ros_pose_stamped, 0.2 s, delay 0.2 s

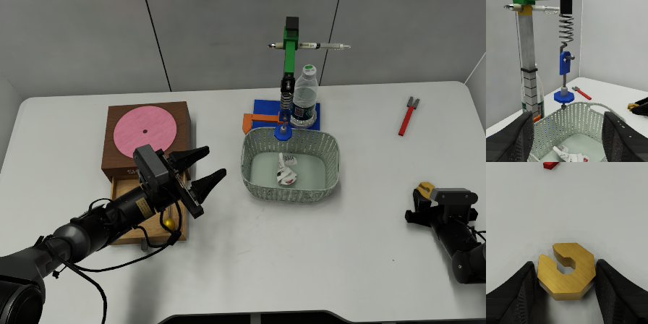R 388 -394 12, 88 2 -48, 1 -100 -2, 40. L 370 75 229, 55 -83 -4, -84 -55 1, 47. Camera 11 6 880, 48 2 -88, -2 -100 -3
right_pose: {position: {x: 0.3883, y: -0.3940, z: 0.0117}, orientation: {x: -0.861, y: 0.001, z: -0.509, w: 0.011}}
right_gripper: {position: 0.0400}
left_pose: {position: {x: 0.3697, y: 0.0749, z: 0.2286}, orientation: {x: 0.637, y: -0.340, z: 0.608, w: 0.330}}
left_gripper: {position: 0.0475}

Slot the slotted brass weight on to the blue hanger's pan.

right_pose: {position: {x: 0.3914, y: -0.3945, z: 0.0259}, orientation: {x: -0.859, y: -0.002, z: -0.513, w: 0.008}}
right_gripper: {position: 0.0302}
left_pose: {position: {x: 0.3697, y: 0.0749, z: 0.2287}, orientation: {x: 0.637, y: -0.340, z: 0.608, w: 0.330}}
left_gripper: {position: 0.0478}
